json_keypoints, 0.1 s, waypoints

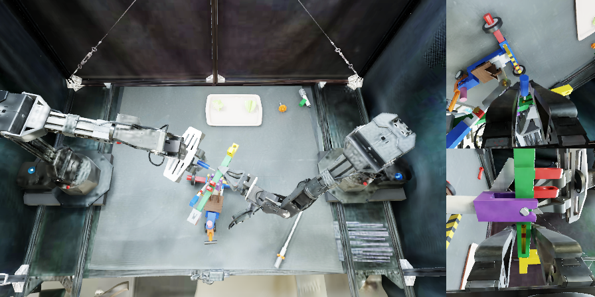R -31 -18 186, 51 86 1, -5 2 100, 18. L -13 41 193, 14 -37 -92, 82 -47 31, 12. Camera -319 -5 974, 41 -2 -91, -2 -100 2
{"right": {"points": [-92.3, -121.1, 185.5, -29.6, -18.6, 167.5, -31.6, -17.7, 205.3]}, "left": {"points": [-29.6, 84.9, 303.6, 0.0, 33.4, 198.2, -26.0, 48.4, 188.3]}}

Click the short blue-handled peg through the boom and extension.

{"right": {"points": [-91.2, -121.7, 186.5, -29.8, -18.6, 176.4, -30.7, -18.0, 196.4]}, "left": {"points": [-33.2, 80.5, 302.2, -8.2, 32.6, 194.6, -24.6, 42.2, 188.4]}}
